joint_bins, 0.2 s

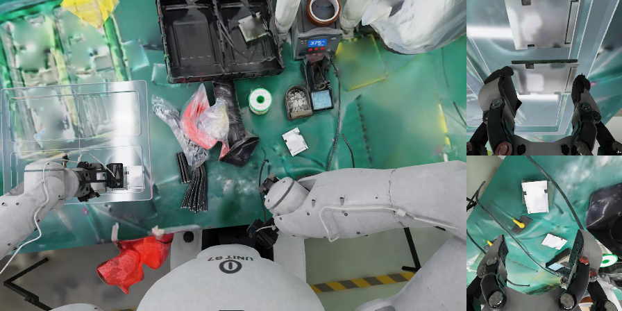R joints 42 -73 -53 -135 -32 -23 36, 209 -118 151, 0 0 -100, 62 78 0, 88. L joints 74 -5 -42 -111 65 -43 -36, 238 423 52, 0 0 -100, -100 -5 0, 71. Camera 287 -13 977, 3 2 -100, -1 -100 -2

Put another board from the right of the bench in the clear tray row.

124 126 124 128 96 116 116 189 128 128 128 128 128 128 128 65
